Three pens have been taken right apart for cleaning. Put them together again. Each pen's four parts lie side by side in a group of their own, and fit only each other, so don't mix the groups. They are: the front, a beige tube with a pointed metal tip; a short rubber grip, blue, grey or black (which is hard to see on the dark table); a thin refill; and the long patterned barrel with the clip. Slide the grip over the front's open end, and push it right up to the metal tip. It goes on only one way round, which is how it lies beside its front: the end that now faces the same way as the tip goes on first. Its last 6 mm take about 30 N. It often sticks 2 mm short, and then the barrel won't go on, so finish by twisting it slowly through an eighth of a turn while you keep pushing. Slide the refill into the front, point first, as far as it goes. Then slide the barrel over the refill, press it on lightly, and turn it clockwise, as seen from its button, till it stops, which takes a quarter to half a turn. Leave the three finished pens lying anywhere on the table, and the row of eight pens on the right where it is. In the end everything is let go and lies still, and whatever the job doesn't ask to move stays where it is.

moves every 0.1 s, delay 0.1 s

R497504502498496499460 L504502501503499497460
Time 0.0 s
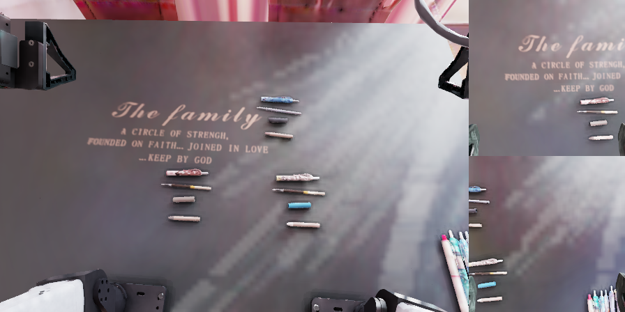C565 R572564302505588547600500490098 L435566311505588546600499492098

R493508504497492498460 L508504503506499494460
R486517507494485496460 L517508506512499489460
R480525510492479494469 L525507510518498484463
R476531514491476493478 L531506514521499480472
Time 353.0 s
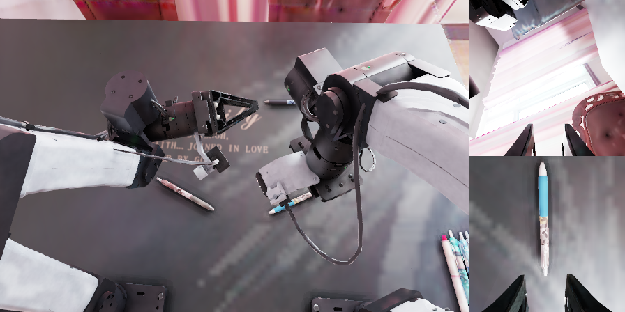C565 R531615289500600499459501591028 L508596316598500518492590543022

hold
hold
hold
hold
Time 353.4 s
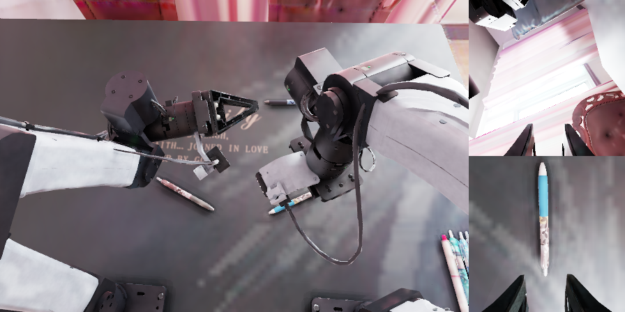C565 R531615289500600499459501591028 L508596316598500518492590543022

hold
hold
hold
hold
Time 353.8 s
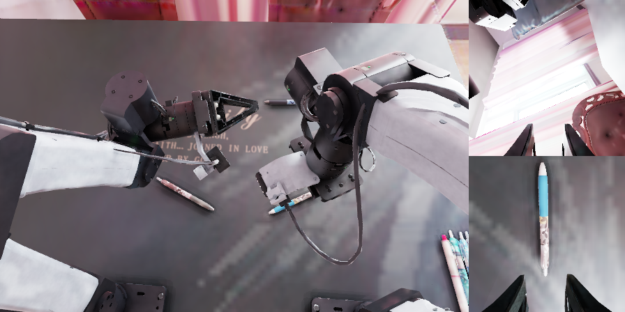C565 R531615289500600499459501591028 L508596316598500518492590543022

done
